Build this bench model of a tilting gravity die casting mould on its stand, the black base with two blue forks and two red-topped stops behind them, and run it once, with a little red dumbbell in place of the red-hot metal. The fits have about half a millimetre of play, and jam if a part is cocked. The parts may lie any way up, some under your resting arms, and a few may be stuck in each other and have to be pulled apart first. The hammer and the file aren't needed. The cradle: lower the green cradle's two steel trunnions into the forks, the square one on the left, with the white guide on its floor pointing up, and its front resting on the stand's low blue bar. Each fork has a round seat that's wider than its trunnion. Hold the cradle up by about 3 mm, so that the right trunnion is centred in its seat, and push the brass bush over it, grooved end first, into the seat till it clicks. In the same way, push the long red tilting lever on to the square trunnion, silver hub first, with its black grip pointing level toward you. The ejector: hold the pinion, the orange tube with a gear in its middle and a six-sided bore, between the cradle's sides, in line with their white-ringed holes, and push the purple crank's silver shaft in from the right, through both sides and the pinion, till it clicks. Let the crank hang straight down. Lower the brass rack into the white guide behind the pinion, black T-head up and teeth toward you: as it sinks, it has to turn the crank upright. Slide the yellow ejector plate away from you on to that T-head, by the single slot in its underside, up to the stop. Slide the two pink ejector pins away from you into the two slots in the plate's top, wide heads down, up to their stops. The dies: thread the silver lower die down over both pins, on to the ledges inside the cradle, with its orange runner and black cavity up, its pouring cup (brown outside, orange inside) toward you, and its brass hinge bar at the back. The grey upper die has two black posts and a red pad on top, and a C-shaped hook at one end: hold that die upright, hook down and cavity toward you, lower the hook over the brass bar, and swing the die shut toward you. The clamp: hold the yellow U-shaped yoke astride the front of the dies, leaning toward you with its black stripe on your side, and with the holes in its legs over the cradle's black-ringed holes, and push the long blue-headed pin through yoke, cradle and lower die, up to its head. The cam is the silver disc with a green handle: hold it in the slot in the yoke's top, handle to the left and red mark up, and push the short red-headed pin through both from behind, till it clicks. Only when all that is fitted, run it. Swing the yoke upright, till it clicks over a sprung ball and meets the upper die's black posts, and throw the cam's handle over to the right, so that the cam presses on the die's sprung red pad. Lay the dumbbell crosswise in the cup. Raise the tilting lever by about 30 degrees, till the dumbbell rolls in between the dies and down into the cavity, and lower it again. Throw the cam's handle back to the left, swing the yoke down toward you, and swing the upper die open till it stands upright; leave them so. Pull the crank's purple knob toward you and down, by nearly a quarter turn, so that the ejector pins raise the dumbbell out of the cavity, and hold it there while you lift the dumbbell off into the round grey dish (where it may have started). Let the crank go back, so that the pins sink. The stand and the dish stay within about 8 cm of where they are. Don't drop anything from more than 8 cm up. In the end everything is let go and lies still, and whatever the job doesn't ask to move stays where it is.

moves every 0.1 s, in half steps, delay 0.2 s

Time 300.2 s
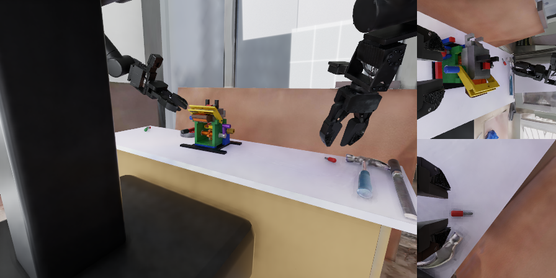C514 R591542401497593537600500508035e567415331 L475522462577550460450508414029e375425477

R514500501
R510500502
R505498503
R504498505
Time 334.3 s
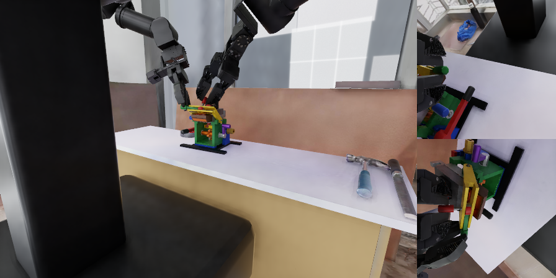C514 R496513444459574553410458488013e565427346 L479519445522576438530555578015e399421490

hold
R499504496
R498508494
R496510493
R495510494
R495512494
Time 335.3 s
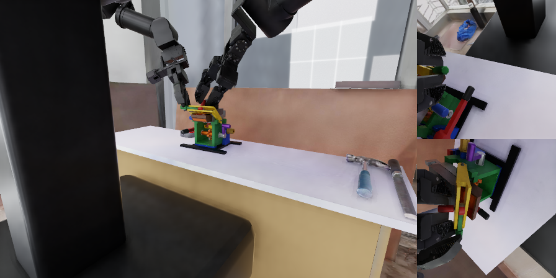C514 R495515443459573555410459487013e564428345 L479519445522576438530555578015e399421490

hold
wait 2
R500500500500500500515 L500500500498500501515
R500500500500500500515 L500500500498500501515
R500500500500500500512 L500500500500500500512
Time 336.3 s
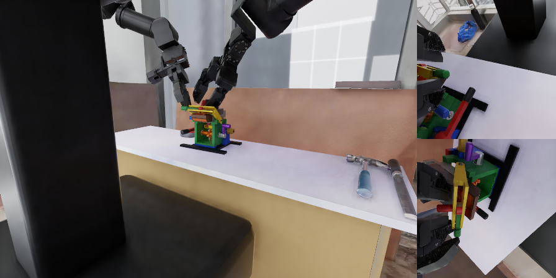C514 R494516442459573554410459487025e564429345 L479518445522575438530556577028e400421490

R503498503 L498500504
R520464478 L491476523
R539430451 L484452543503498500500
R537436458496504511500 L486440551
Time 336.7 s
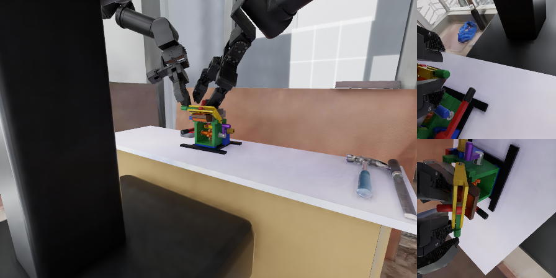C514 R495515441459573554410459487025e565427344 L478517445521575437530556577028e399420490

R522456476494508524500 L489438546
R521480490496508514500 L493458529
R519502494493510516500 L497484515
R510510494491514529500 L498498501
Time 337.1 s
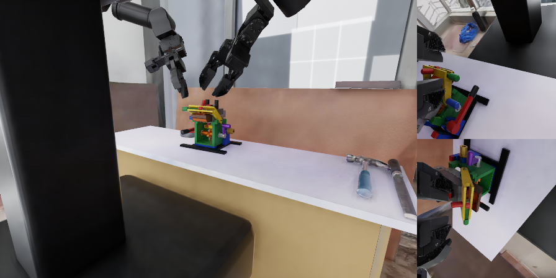C514 R500504433454571553414450492025e569416336 L476507453522576438529555578028e394414492

R520520493489516530500
R519520492486516530500
R518520493486516530500
R515518496488514532500
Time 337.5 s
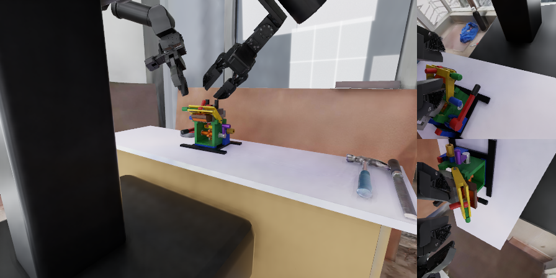C514 R502506432444564553426432504025e569415334 L476505454522576438529555578028e394412493

R515520493488514532500
R515520493488514532500
R513520491488514532500
R512520490488514532500
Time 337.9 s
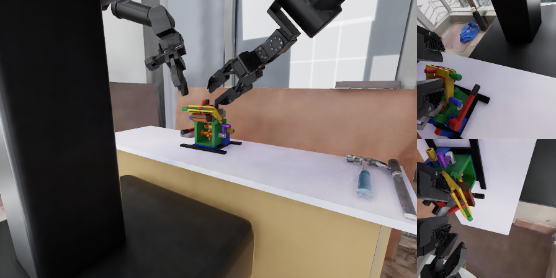C514 R504508431435553555446417517025e568418335 L475505454522576438529555578028e394412493

R512520490485514531500
R512522490485514531500
R512520492488516532500
R512522490488516532500
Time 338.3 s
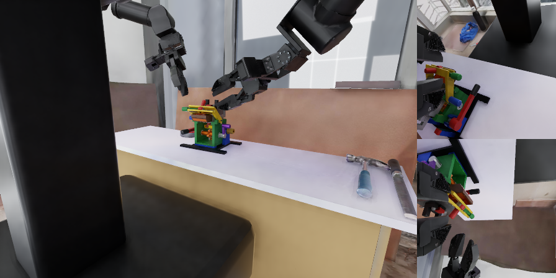C514 R505511429429542557470409530025e566422337 L475505454522576439529555578028e394412493

R511522488486514533500
R512522490486514533500
R509514495491508518500
R509514495493506514500
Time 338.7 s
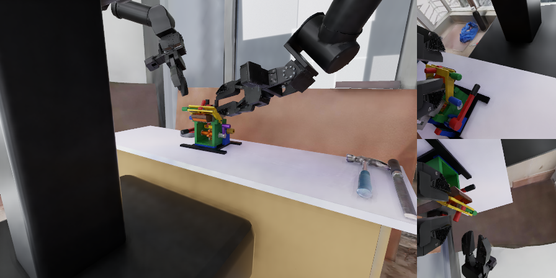C514 R507514428427528562498408539025e564428341 L475505454522576439529555578028e394412493

R507508496493508519500
R509512495491510521500
R509510495493510519500
R508512494491508518500
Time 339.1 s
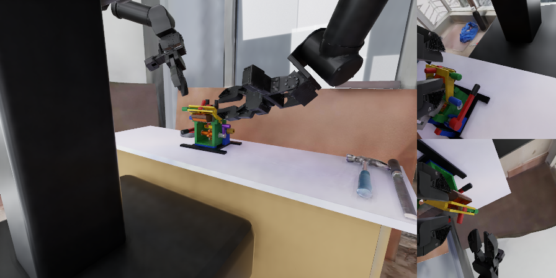C514 R508516426427522565513411544025e561432344 L475505454522576439529555578028e394412493

R508512494490508519500
R507510496493506514500
R506506500497502505500
R504500502
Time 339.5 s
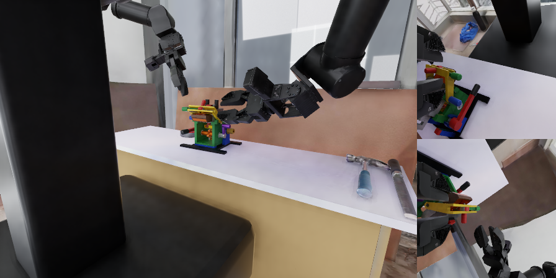C514 R509518425429515568528417548025e559436347 L475505454522576439529555578028e394412493

R503498503
R503498503
R503498503
R503498503
R500498503
R501498502
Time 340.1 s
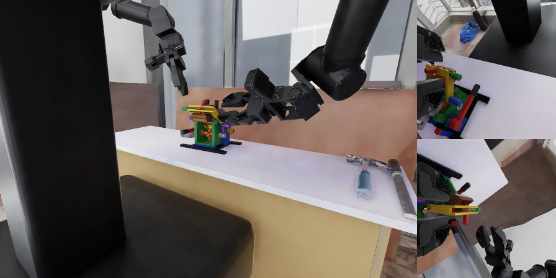C514 R509519425429515568529417548025e558437348 L475505454522576439529555578028e394412493

hold
R497498505500500500511
R492500509500500500511
R491500511502500499509
R492500512
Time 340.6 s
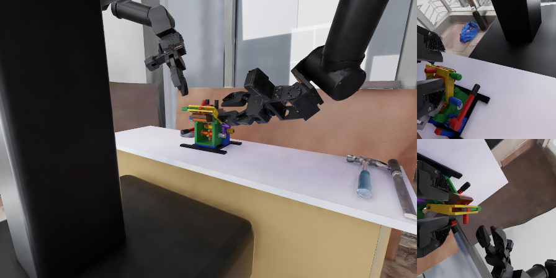C514 R509519426429515568529418549030e558437348 L475505454522576439529555578028e394412493

R492500512
R489502512
R489502512
R491502511
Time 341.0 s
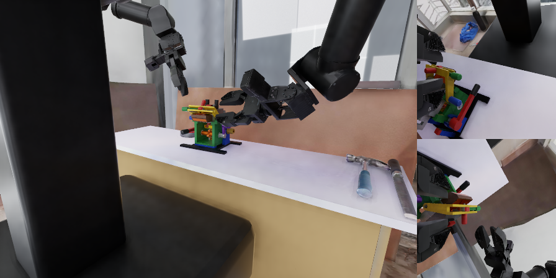C514 R507519428429515568529417548036e557438349 L475505454522576439529555578028e394412493

R492500512
R492500512498500501500
R491500511
R491502511
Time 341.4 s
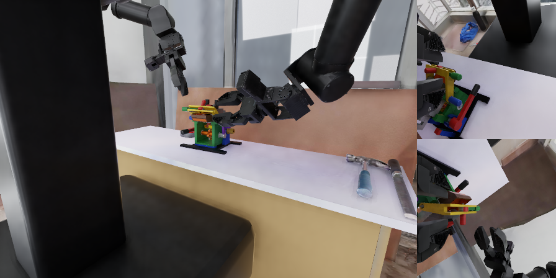C514 R505519430429515568529417548036e557439350 L475505454522576439529555578028e394412493

R492502512
R493502514
R495502512
R495502512
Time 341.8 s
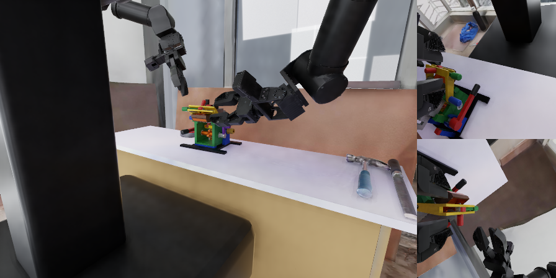C514 R502520431428515568529418549036e556440351 L475505454522576439529555578028e394412493

R496500511
R501500507
R501500504
hold
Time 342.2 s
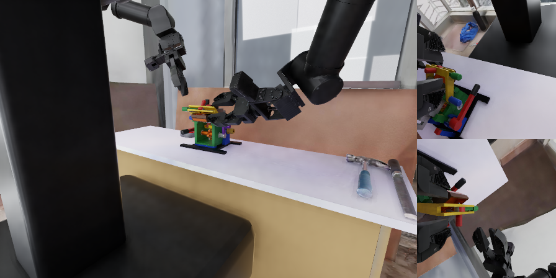C514 R501520433428515568529418549036e555440352 L475505454522576439529555578028e394412493

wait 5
R501498502500500500494
R500498500500500500494
R500500500500500500488
R502500499500500500488
R502500499500500500488
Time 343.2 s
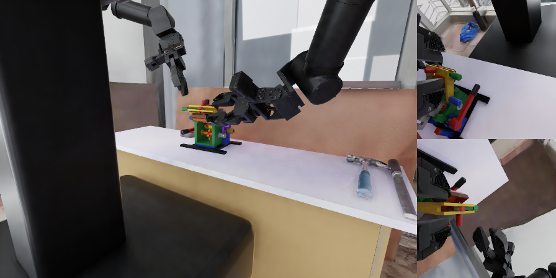C514 R501520434429515568529418549031e555440352 L475505454522576439529555578028e394412493

R500500500500500500488
R502500499500500500488
R502500499500500500489
R500500500500498500494
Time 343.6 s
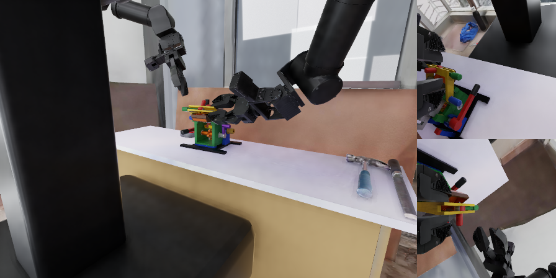C514 R501520434429515568529418549021e555440352 L475505454522576439529555578028e394412493

R500500500500500500494
R500500500500500500494
R500500500500500500504
hold
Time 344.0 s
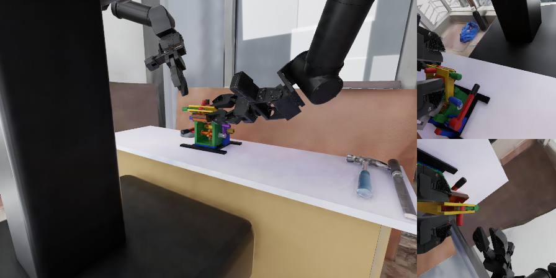C514 R501520434428515568529418549021e555440352 L475505454522576439529555578028e394412493

hold
R504494505487500509500
R508486512470500517500
R509484513467498520500
R509486513469498519500
R510488515469500519500
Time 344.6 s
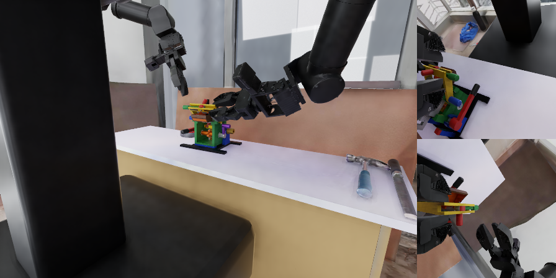C514 R502518435427518566536428560021e556440353 L475505454522576439529555578028e394412493

R510490515469500519500
R510490515469500519500
R511492517469498519500
R510494518469498519500
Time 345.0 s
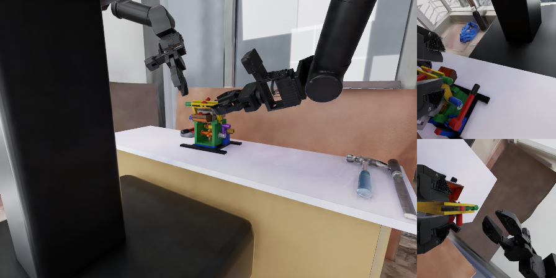C514 R504516438424523561545451574021e557439356 L475505454522576439529555578028e394412493

R510496518467500517500
R506498510482500510500
R505498509485500507500
R508498512481500511500
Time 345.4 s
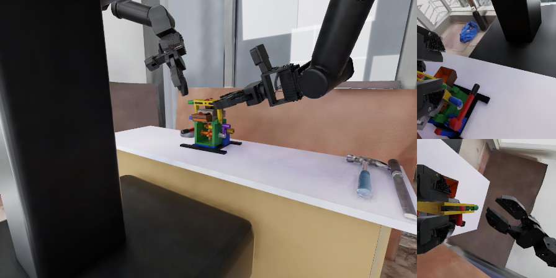C514 R506514442420525555549474583021e559438359 L475505454522576439529555578028e394412493

R508498512481500511500
R508500512481500511500
R508500512481500511500
R506500513482500510500
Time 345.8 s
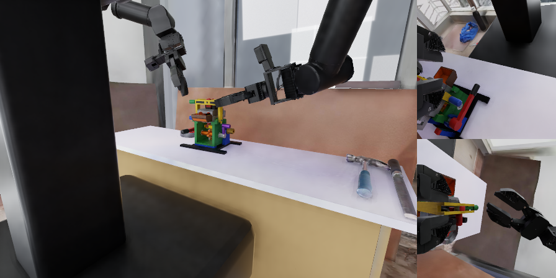C514 R507514444418526552551490586021e560437360 L475505454522576439529555578028e394412493

R505500509487500509500
R502500506493500504500
hold
hold
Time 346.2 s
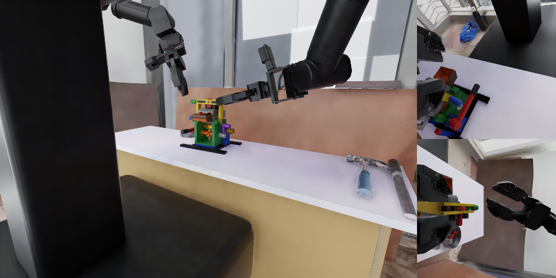C514 R508514445416526548551503586021e560436362 L475505454522576439529555578028e394412493

hold
hold
R501500502500502500515
R501500502500502500515
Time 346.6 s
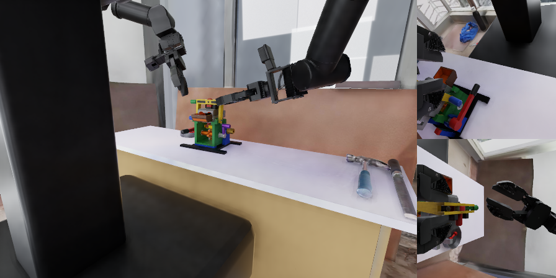C514 R508514446416527548551504586021e560436362 L475505454522576439529555578028e394412493

R502500499500500500512
R500500497500498500505
hold
hold
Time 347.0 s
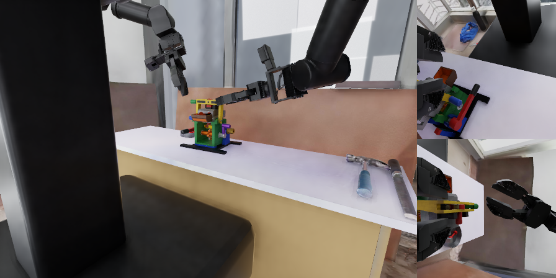C514 R508514446417527549551504586034e560436362 L475505454522576439529555578028e394412493

hold
hold
R524488485 L505500506509504492500
R548480470 L509502511518506487500
R564480464 L508504509520506486500
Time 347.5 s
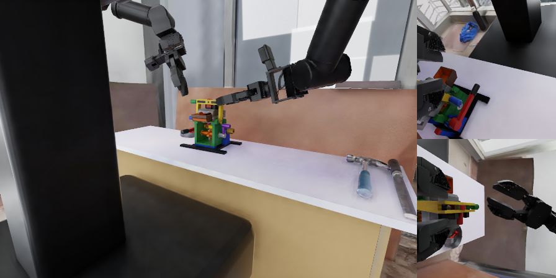C514 R509514445416526548551504586035e561436362 L476505455523576440530553579028e393412493

R560482465 L509504508518506487500
R561484464 L508504506518506487500
R561488461 L510504505517506486500
R537494476 L503504500509504492500
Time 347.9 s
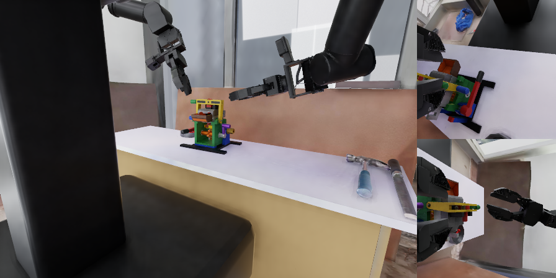C514 R521509439416526548550504586035e563432357 L478506458528582450538538584028e390411492

R530502480 L501504502508502494500
R532502476 L505502503512504492500
R536504475 L503502500510504494500
R528504481 L503502500508504494500
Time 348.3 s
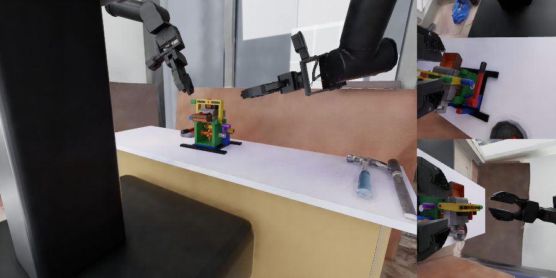C514 R530508434416526548551503586035e564431355 L480507459533584457543527586028e388411492

R521504485 L501502502506502495500
R515504487 L500502500505502496500
R512502490 L500502497503502497500
R509502492 L499502498503500497500
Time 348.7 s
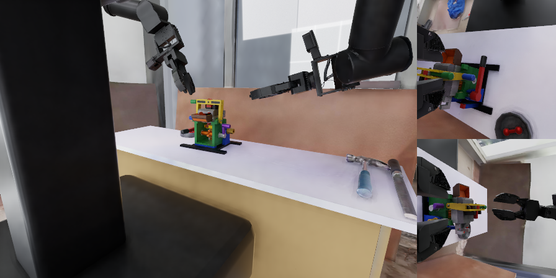C514 R535508430417527548551504586035e563432354 L481507460536585461545520587028e387411491

R503502495 L503502500506502495500
R499502496 L505504503512504492500
R497502497 L507504502513504491500
R497502497 L506504500512504490500
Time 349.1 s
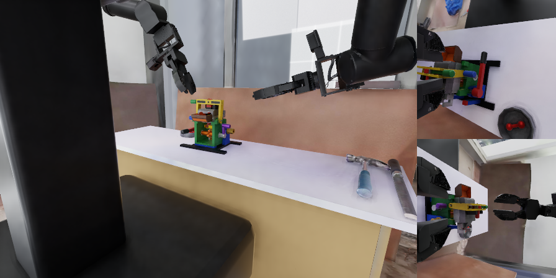C514 R537508429417527548551504586035e563432354 L482507461538586465547514587028e386411491

L503504500508504494500
L497502497
L499500496
L499500496
